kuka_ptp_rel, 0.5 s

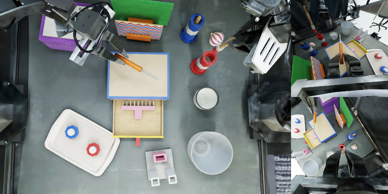R joints -32 -30 26 1 66 1, 161 -214 268, 23 38 -90, 85 -53 -1, 9. L joints 42 7 24 -69 61 110, 139 41 182, -46 -74 -50, -85 53 0, 12. Camera -5 -1 700, 8 -3 -100, 0 -100 3

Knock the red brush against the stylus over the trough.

R: PTP_REL {A1 -0.01, A2 0.06, A3 0.14, A4 0.01, A5 -0.11, A6 -0.01}
R: GRIP(0.0)
L: GRIP(0.0)
